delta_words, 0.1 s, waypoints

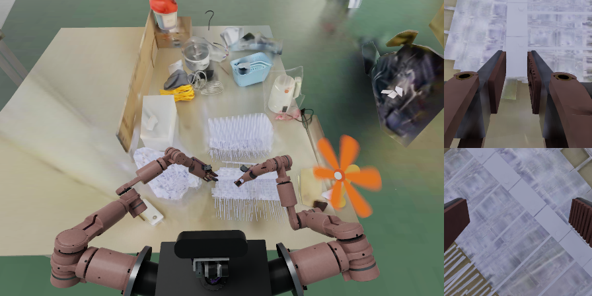R 97 1184 622, -33 90 29, 66 0 75, 80. L -39 1202 633, 61 79 3, 5 0 -100, 18. Camera 1267, 0 82 57, 100 0 0

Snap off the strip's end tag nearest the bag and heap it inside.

R left 10 away 5 tipaway 1 ccw 8 tipleft 2 open 2 L right 0 tipaway 0 close 9
